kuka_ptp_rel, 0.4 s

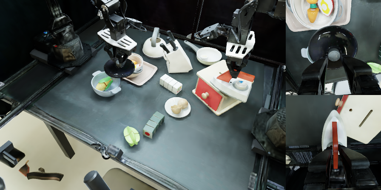R joints -6 -21 27 2 88 -3, 14 -246 208, -3 -11 -99, 100 -5 -3, 10. L joints -10 -2 22 4 70 -92, -47 149 138, 7 0 -100, -18 -98 -1, 25. Camera -530 -223 631, 58 32 -75, 48 -88 0

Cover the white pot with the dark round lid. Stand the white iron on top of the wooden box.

R: PTP_REL {A1 -7.26, A2 3.48, A3 -3.19, A4 -1.06, A5 -0.07, A6 -7.61}
R: GRIP(0.0)
L: PTP_REL {A1 7.70, A2 -1.96, A3 2.42, A4 0.12, A5 -1.01, A6 7.59}
L: GRIP(10.2)
